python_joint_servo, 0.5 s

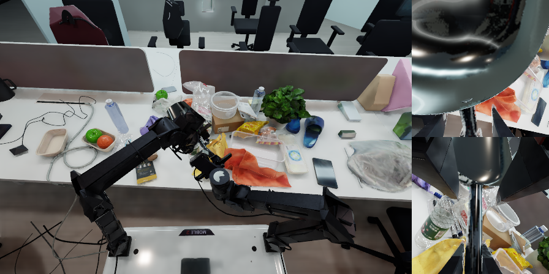R joints 63 75 37 28 49 -32, 283 -42 233, 96 23 -12, 26 -75 61, 17. L joints -49 98 105 -59 -12 -73, 321 -6 266, 53 -30 -79, 33 -79 52, 45. Camera -128 -14 840, 63 -3 -78, -3 -100 2
right.servo_j([1.107, 1.303, 0.646, 0.495, 0.856, -0.558])
right.gripper.move(0.017)
left.servo_j([-0.850, 1.713, 1.832, -1.035, -0.212, -1.280])
left.gripper.move(0.045)

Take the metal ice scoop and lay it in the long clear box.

right.servo_j([0.947, 1.096, 0.631, 0.261, 0.631, -0.565])
right.gripper.move(0.000)
left.servo_j([-0.841, 1.621, 1.922, -1.238, -0.184, -1.278])
left.gripper.move(0.080)
